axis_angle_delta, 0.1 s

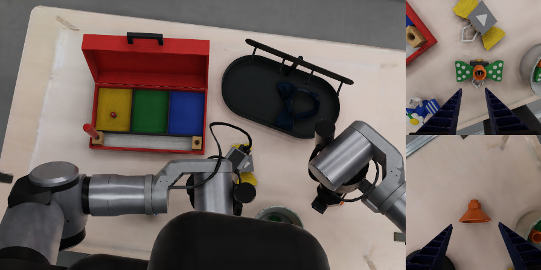R 262 -276 76, -15 -26 -95, -87 49 0, 81. L 208 -3 79, 8 -4 -100, -45 -89 0, 42. Camera 137 10 1222, 18 2 -98, 14 -99 0

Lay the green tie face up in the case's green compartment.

right position: 0.0 0.0 0.0; rotation: 0.02 -0.69 -0.73 0.1; gripper: 8.2
left position: 0.1 -0.7 0.0; rotation: 0.00 -0.01 -1.00 0.9; gripper: 4.2
